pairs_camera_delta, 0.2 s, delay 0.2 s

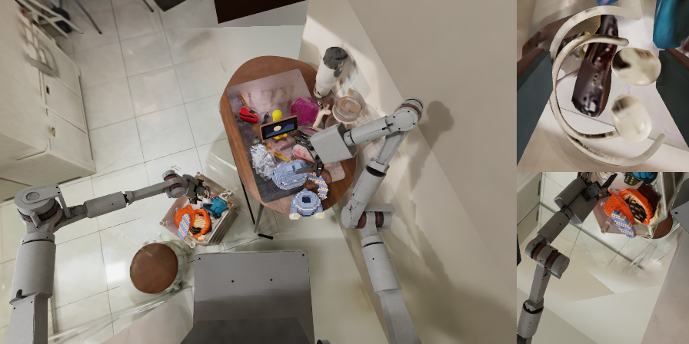R 92 -34 729, -64 23 73, 55 80 24, 78. L -268 105 1165, 14 29 94, -21 94 -26, 51. Camera 958, 0 -27 -96

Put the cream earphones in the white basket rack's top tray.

R: position x=+0 y=+0 z=+0 rotation rx=+0.0 ry=+0.1 rz=-0.1 grip=+1 | L: position x=-5 y=+3 z=+9 rotation rx=-0.1 ry=-0.3 rz=+0.5 grip=-41
